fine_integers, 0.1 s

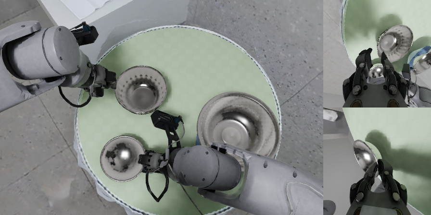R 328 85 34, 6 66 -75, 10 -75 -65, 4. L 488 201 124, 26 -18 -95, 25 -94 25, 23. Camera 242 11 715, 34 7 -94, 20 -98 0
32811,8509,3434,-24181,-881,-1158,353,48782,20051,12410,28693,4131,3504,2324

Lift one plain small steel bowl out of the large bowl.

32827,8508,3431,-24182,-877,-1162,0,48772,20035,12427,28679,4133,3511,2198
